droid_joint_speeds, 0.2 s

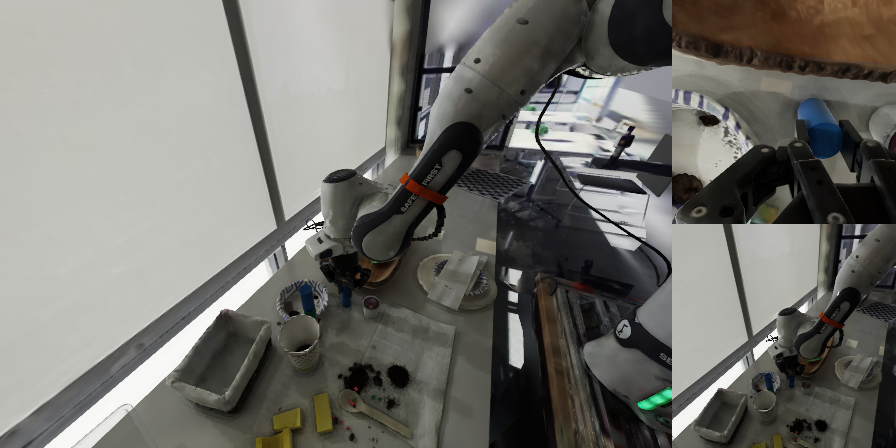R joints -6 31 14 -117 -15 147 -83, 587 86 58, 0 -1 -100, -98 -19 0, 29. Camera 362 467 579, 45 -70 -56, -86 -51 -6

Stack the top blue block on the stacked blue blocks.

[-0.03, -0.13, 0.05, -0.02, 0.05, -0.11, -0.02, 1.00]
